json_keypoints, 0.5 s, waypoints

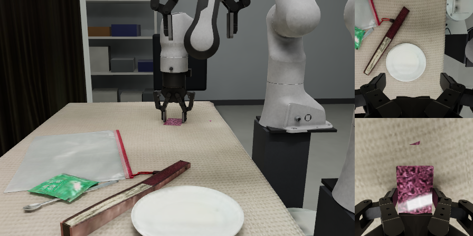R 350 -285 16, 0 0 -100, -97 23 0, 54. L 324 250 294, -4 0 -100, -100 2 4, 85. Camera 378 773 304, -4 -96 -26, -100 4 0
{"right": {"points": [350.1, -285.2, 135.6, 386.2, -293.3, 15.7, 314.5, -276.5, 15.6]}, "left": {"points": [328.1, 249.5, 413.7, 271.4, 251.0, 295.6, 376.2, 249.1, 291.9]}}

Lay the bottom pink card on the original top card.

{"right": {"points": [312.9, -277.5, 172.6, 330.6, -283.3, 49.9, 269.1, -268.9, 56.8]}}
